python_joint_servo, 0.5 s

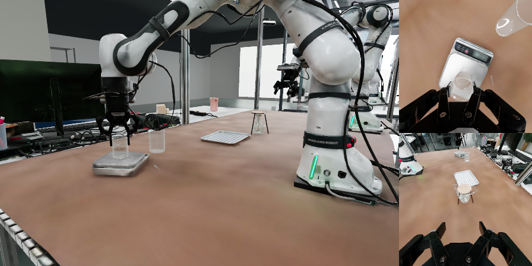R joints 13 -16 12 -153 69 145 -107, 403 -257 225, 15 63 -76, 97 -23 0, 87. L joints 13 33 15 -100 -11 133 69, 591 831 97, 0 0 -100, -58 -82 0, 54. Camera -121 1322 310, 58 -78 -21, -80 -60 0
right.servo_j([0.230, -0.277, 0.213, -2.666, 1.212, 2.527, -1.870])
right.gripper.move(0.087)
left.servo_j([0.227, 0.581, 0.266, -1.751, -0.189, 2.315, 1.212])
left.gripper.move(0.054)

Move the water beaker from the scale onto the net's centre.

right.gripper.move(0.088)
left.servo_j([0.142, 0.402, 0.283, -1.855, -0.132, 2.247, 1.136])
left.gripper.move(0.014)
